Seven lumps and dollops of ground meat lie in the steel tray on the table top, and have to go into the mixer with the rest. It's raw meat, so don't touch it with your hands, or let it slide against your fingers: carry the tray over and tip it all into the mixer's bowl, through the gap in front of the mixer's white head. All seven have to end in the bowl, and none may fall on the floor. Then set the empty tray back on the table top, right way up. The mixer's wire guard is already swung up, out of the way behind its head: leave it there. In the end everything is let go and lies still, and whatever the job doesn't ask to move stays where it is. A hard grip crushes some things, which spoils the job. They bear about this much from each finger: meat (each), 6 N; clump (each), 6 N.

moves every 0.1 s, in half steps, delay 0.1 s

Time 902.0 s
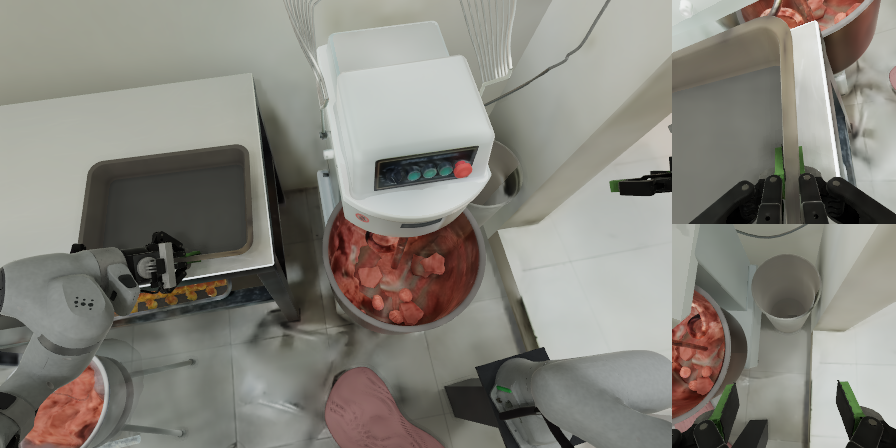C567 R652679350487586550597501524088e640632200 L421710318555574539513538409010e388613186

L492514508505502504491
L492514508505502504491
L492512508505502504491
L493508506
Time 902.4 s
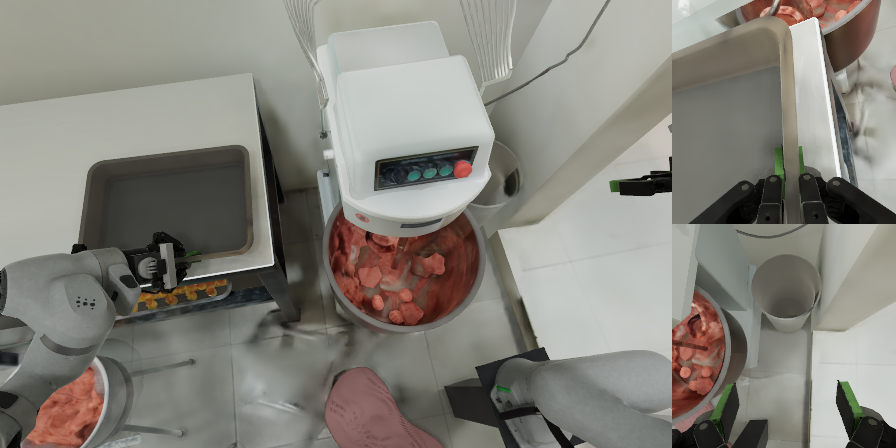C567 R652679350487586550597501524088e640632200 L421711318554574539513539409010e388613187

L494502504
L495498502
L497498501
hold
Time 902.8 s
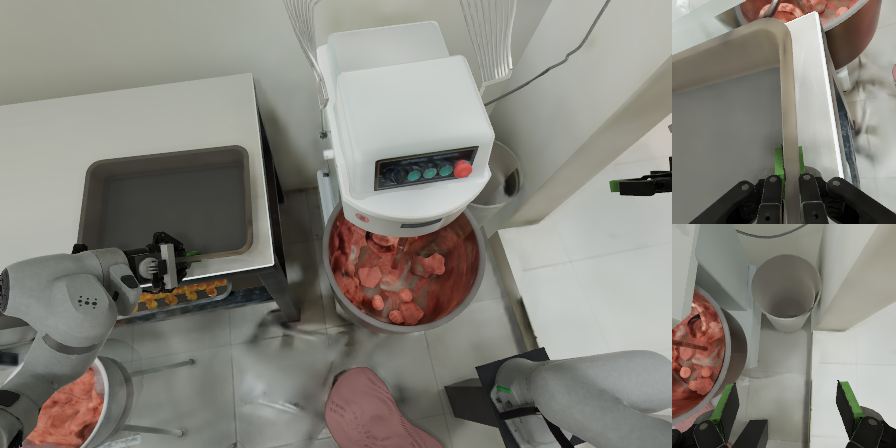C567 R652679350487586550597501524088e640632200 L420712319554574540512540409010e388613187

hold
hold
L500498500501502503521
L500498500501500503521
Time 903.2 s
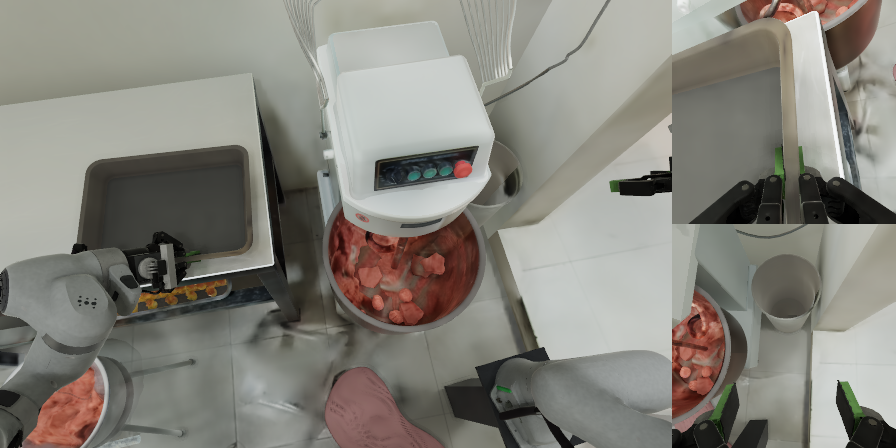C567 R652679350487586550597501524088e640632200 L420712319554574540512540409010e388613187

L500498500501500503521
L503500497498500499510
L507502494
L505502493
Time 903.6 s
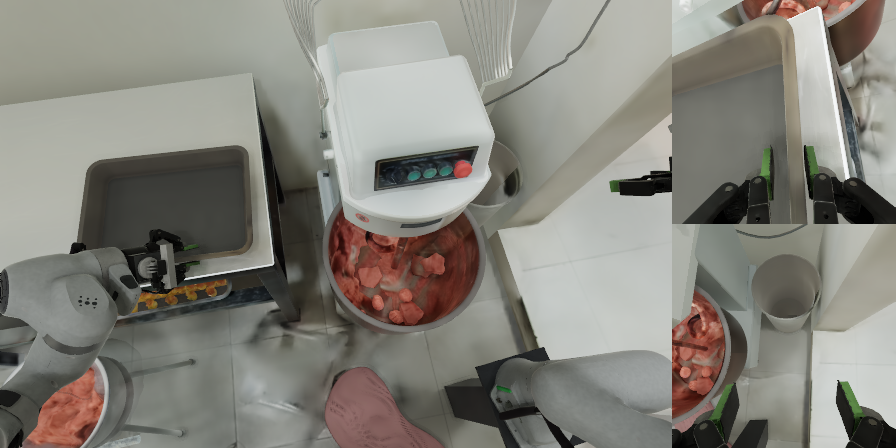C567 R652679350487586550597501524088e640632200 L419711320553574541511542410031e388613187

L505502493
L505502493
L503502493
L502502495
L500500496
L493488490
L487474485
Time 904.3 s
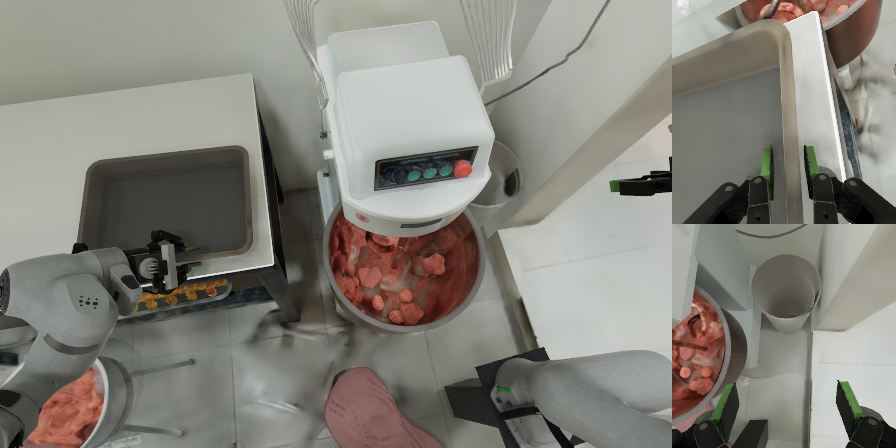C567 R652679350487586550597501524088e640632200 L420712319553574540511541409031e388613187

L475448473
L460424461
L449400447501500503531
L443386436501500503531
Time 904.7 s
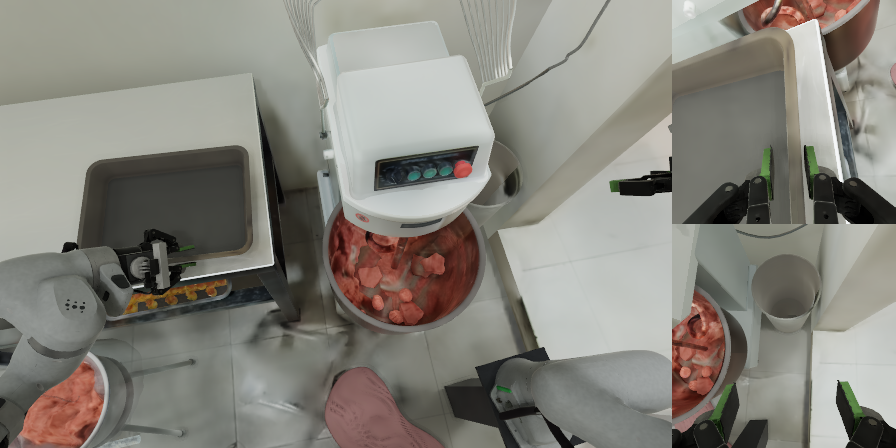C567 R652679350487586550597501524088e640632200 L417703316554574540512540409031e386613180

L445386432501500503540
L447392431503500503540
L461430450503500503530
L476466470500500504517
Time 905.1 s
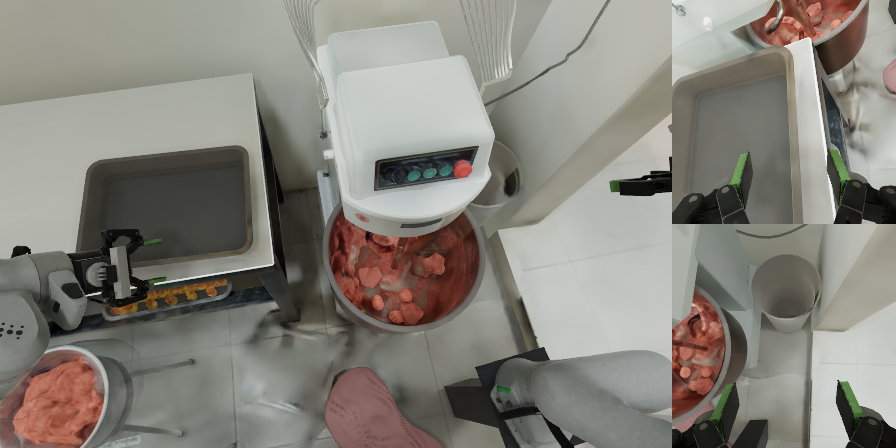C567 R652679350487586550597501524088e640632200 L410686308555573540512541410083e385616166

L487496485499500506505
L490514493497500507500
L491516496497500507500
L488514497498500505500
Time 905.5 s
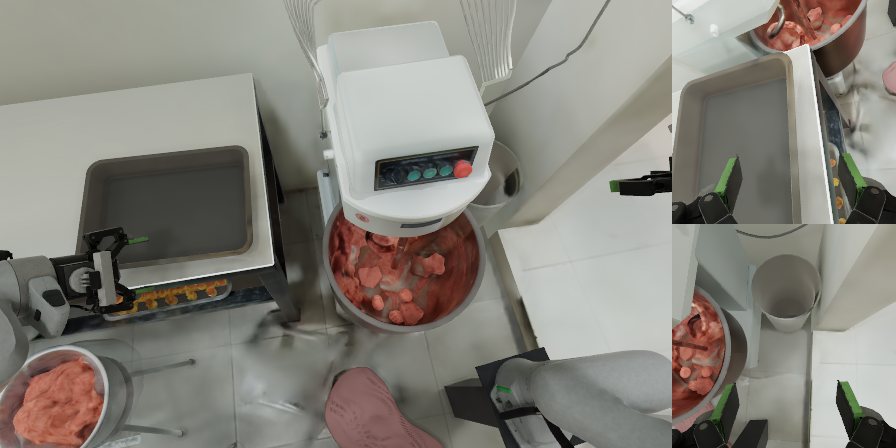C567 R652679350487586550597501524088e640632200 L410684306555573540512541410087e385617162

L490510498
L491508500
L493504501
L497502503
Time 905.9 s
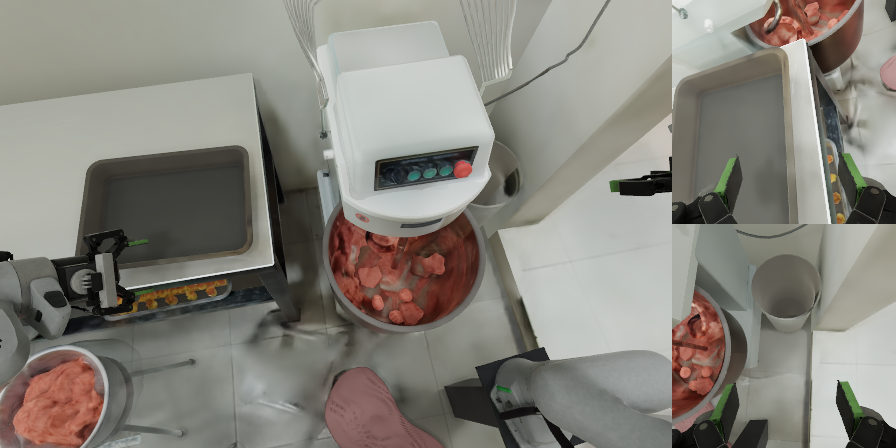C567 R652679350487586550597501524088e640632200 L409685306554574540511541409087e385617162

hold
hold
hold
hold
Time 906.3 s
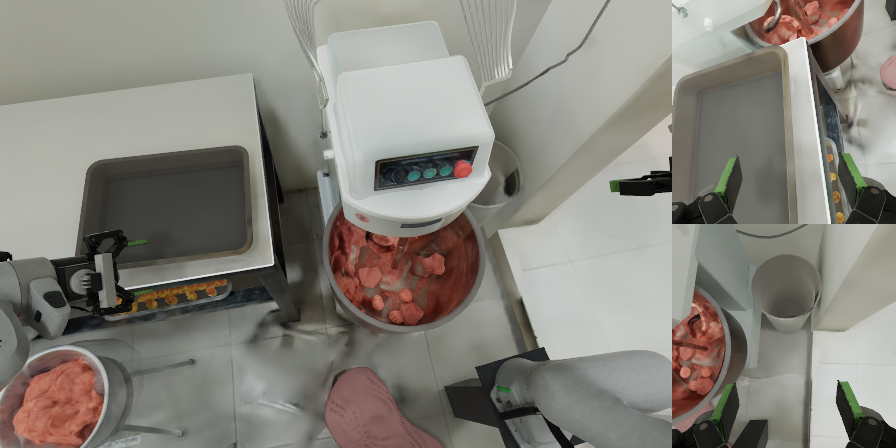C567 R652679350487586550597501524088e640632200 L409685306554574540511541409087e385617162

hold
hold
hold
hold
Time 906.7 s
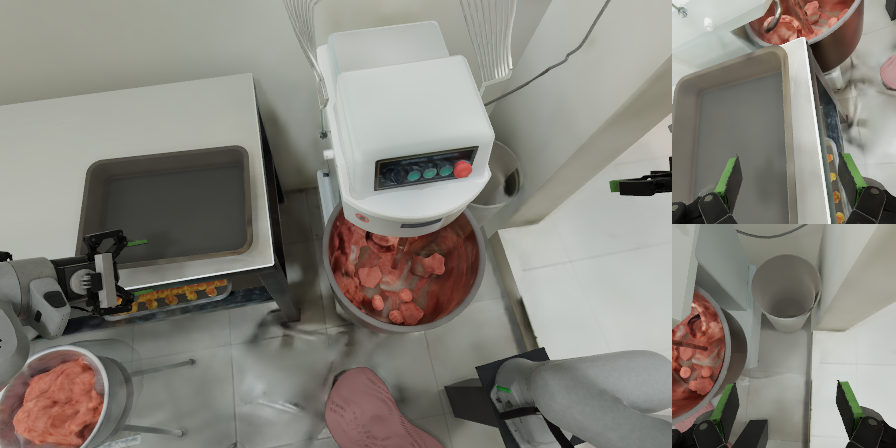C567 R652679350487586550597501524088e640632200 L409685306554574540511541409087e385617162

hold
hold
hold
hold
